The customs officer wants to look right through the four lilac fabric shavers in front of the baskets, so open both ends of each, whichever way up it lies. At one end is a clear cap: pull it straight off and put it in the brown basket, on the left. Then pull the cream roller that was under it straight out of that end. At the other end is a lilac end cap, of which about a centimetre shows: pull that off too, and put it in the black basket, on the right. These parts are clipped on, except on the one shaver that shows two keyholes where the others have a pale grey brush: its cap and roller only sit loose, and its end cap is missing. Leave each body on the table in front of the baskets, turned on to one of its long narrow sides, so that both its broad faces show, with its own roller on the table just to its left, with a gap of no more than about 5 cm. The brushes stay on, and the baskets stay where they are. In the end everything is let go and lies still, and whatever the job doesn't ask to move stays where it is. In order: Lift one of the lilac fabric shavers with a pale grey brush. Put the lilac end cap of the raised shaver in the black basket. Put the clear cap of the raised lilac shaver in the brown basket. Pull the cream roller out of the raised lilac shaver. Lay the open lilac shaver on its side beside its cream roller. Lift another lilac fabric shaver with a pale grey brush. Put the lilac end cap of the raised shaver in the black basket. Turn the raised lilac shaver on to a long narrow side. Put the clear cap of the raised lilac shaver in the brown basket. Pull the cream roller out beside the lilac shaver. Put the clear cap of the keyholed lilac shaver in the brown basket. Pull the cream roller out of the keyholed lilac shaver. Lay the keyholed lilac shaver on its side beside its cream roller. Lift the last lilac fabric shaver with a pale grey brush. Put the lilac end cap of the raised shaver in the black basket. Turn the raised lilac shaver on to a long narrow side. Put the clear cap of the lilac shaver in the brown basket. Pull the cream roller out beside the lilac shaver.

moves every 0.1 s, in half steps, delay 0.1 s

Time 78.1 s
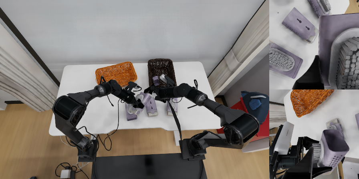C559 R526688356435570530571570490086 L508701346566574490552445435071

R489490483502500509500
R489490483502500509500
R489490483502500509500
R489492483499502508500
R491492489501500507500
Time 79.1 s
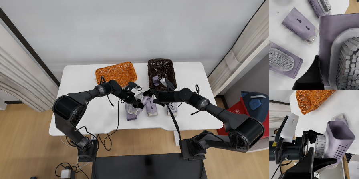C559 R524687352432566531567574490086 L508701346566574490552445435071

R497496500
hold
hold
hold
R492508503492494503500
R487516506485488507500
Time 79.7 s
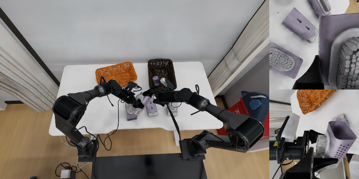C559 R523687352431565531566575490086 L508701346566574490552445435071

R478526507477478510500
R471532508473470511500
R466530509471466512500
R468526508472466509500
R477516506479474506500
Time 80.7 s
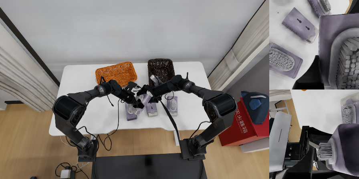C559 R513696356421561491562578488086 L508701346566574490552445435071

R491512502486484501500
R493512501488486501500
R498508497490490500500
R502506496494494499500
R503504498496496498460
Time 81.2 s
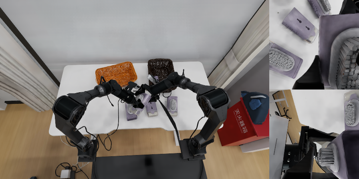C559 R511698356422559482562578488086 L508701346566574490552445435071

R503502498496496498460
R504502499497496500460
R502500496496496501460
R502500496497498500460
R502500496497498500460
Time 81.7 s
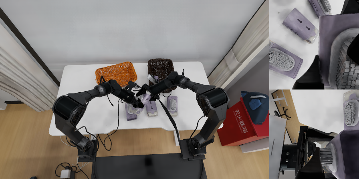C559 R512699356422560482562577488066 L508701347566574490553445436071

R502500496
R502500496
R502500496
R502500496
R502500496
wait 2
L500500500503502500530
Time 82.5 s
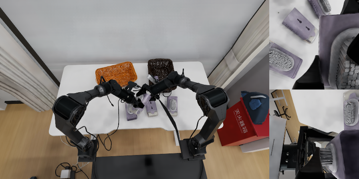C559 R512698356422560481562577488066 L509701346566574490553444436071

L499500498502502499530
L498500501500502500524
R498502504 L500500500498500501505
R498502507
R498502507
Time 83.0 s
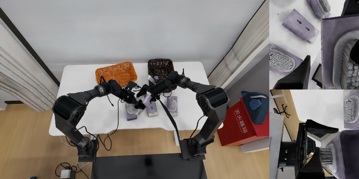C559 R512698355422559478562577488066 L508701347566574490552445434099

R498502507
R498502507 L486486501
R498500504 L471470502
L451454496
L444448491502500499500
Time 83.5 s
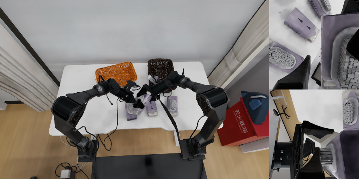C559 R512699356423560480563577488066 L506699347566575490553445435099

L454458488
L460480475502500499500
L464498467
L467504465503502500500
L472504468
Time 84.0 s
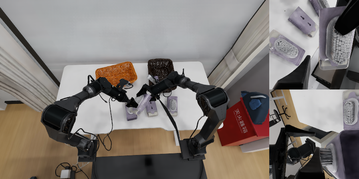C559 R512699356422560480562577488066 L496693344567574492553445435099

L480502475
L485502478
L487502480
L487502480
L487504477
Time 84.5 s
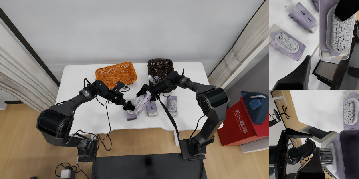C559 R512699356422560480562577488066 L493693341566574493553446434099

L487504477502500499500
L491502482
L496500488
L498500494
L499500496
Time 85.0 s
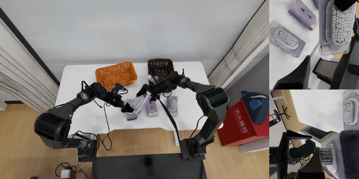C559 R512699356422560480562577488066 L491694339566575493553447434099

L499500496
L501498494
L501498494
L502498499
hold
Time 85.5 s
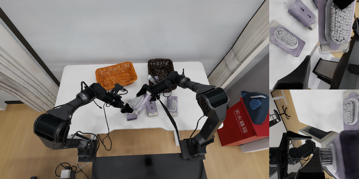C559 R512699356422560480562577488066 L491694338567574493553447434099

hold
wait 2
L519516498498498497500
L538532496492494493500
L549546494492494493500
L553552496495494497500
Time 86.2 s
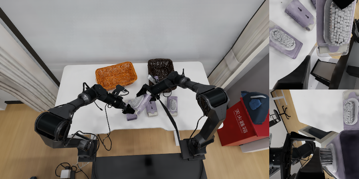C559 R512699356422560480562577488066 L494696337569572492552444436099

L549548497
L546546497
L529532498
L514518499
L504510499500502500460
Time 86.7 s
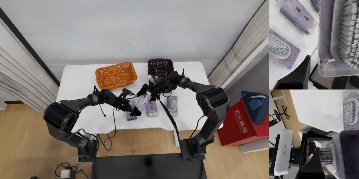C559 R512699356422560480562577488066 L503704337570571494553443438099

L503506498498502501460
L502506496498502501460
L502506496498502501460
L502506496498502501460
L500504497498502501460
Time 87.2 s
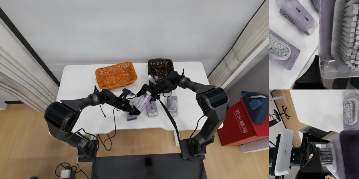C559 R512699356422560480563577488066 L503705337570571494553443438072

L490510485
L482514471
L482514474
R501496504 L478516469
R503496508 L474520464
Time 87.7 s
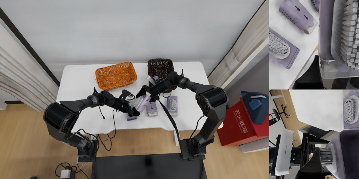C559 R512699355423560479563577488066 L502705336571570495553442438072

R503496508 L472520461
R503496508 L476518466
R498496501 L485504484
R496498498 L488498491
R498500497 L488496491
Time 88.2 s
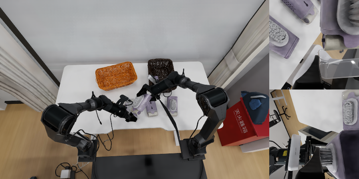C559 R512699356422560480562577487066 L498709329569572491553442438072

R498500497 L488496491
R498500497 L489498493
L492498496
L494496499
L497492505
